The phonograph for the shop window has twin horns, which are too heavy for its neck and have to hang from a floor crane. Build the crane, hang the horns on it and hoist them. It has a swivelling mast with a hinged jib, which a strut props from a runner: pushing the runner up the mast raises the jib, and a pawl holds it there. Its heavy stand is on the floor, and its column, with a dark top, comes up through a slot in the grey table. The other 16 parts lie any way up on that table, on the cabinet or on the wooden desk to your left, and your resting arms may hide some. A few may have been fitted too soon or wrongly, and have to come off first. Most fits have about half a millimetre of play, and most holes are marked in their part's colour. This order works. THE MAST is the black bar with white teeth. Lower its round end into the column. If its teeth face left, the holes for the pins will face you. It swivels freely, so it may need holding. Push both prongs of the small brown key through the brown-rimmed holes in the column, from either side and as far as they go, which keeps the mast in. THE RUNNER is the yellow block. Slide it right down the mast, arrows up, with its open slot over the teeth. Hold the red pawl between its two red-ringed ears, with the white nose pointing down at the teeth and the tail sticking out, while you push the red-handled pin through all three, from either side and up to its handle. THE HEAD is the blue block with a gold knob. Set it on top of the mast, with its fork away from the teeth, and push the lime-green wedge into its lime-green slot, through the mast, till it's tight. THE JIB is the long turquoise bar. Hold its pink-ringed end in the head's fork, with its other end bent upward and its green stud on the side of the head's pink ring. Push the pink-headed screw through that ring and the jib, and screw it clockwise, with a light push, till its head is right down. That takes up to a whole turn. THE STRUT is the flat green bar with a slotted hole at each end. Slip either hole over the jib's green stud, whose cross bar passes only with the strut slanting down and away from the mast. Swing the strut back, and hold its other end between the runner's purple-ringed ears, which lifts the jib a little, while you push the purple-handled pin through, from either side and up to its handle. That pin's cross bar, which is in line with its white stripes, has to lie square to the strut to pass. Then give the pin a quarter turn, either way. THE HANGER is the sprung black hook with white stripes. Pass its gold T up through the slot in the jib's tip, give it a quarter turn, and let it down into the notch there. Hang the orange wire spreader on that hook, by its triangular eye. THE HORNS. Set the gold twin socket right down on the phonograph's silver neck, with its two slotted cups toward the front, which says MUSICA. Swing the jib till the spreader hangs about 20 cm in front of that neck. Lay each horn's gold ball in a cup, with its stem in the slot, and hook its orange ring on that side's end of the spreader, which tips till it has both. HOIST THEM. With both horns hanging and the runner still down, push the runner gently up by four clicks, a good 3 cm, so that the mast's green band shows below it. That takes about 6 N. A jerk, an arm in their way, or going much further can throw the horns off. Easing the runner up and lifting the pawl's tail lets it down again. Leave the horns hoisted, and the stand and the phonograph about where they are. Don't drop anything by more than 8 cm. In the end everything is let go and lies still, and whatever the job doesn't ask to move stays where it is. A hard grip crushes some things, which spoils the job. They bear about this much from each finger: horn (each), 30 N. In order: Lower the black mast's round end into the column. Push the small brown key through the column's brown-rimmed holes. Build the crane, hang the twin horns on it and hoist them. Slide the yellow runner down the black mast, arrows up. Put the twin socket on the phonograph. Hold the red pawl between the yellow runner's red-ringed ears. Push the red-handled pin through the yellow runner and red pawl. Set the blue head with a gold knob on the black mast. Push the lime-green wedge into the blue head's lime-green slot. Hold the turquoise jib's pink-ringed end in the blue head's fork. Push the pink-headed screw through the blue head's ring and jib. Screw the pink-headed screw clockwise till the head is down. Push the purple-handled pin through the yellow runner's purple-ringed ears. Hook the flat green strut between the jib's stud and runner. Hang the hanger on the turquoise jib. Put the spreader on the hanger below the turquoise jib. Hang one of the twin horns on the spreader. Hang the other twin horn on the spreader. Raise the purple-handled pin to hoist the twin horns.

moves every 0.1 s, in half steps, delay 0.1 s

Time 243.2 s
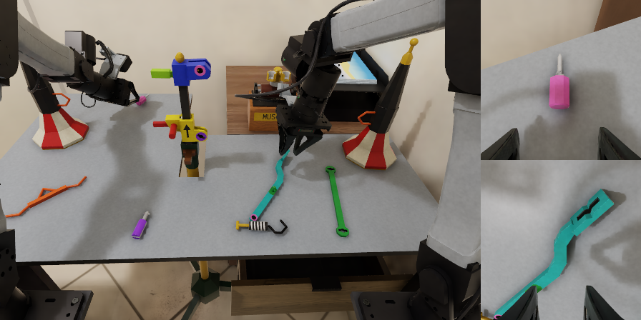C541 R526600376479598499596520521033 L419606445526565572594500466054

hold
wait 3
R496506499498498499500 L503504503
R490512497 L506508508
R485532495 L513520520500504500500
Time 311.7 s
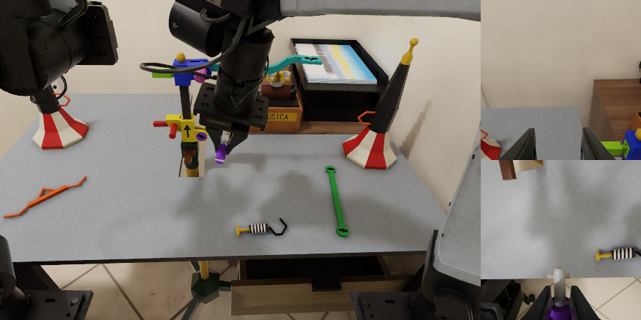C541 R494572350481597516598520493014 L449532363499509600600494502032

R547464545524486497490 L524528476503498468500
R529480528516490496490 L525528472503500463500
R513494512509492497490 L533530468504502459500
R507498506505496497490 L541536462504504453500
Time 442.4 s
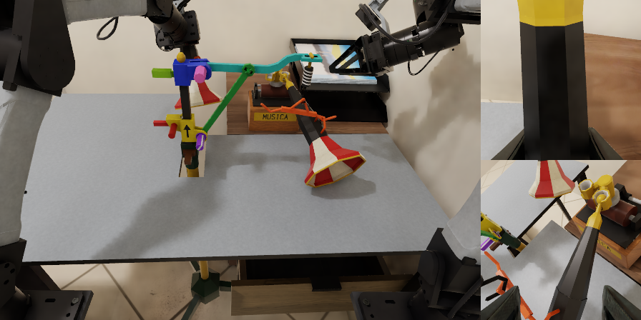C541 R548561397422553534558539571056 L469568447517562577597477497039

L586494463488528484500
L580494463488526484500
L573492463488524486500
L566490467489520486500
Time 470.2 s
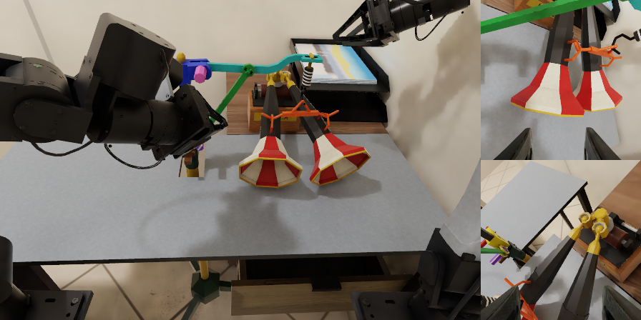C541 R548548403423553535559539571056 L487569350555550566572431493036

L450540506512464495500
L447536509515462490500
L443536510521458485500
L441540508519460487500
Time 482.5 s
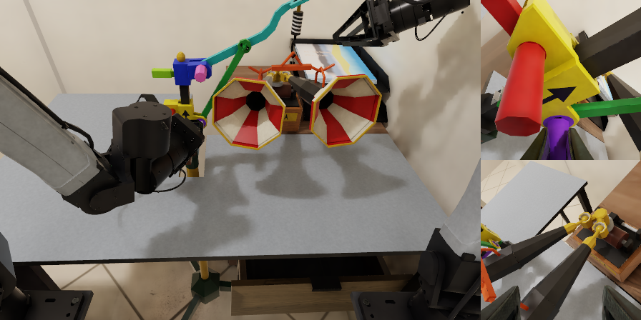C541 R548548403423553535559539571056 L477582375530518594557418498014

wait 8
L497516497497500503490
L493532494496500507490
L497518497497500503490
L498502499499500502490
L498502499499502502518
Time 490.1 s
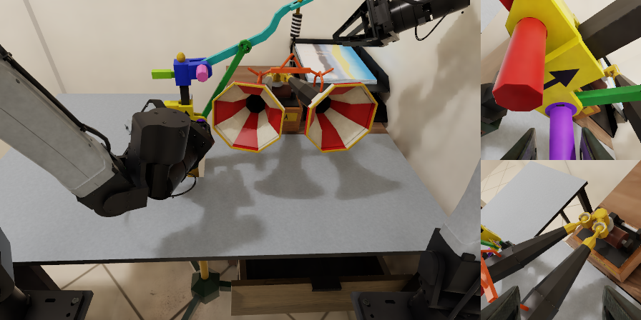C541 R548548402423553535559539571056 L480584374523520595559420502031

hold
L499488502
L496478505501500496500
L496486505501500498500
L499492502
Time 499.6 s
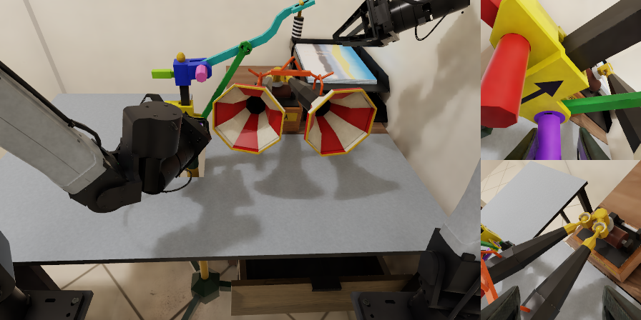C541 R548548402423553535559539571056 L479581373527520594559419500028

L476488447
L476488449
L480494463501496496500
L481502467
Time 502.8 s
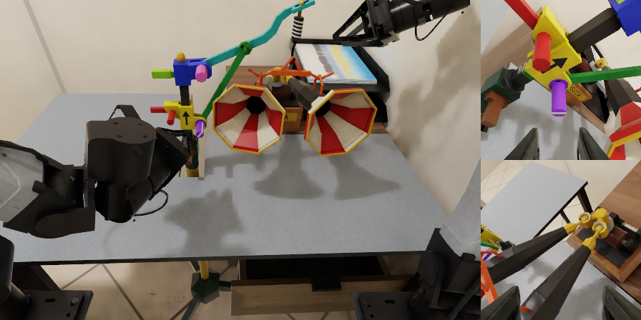C541 R548548402423553535559539571056 L472578359527520594559419500028

done
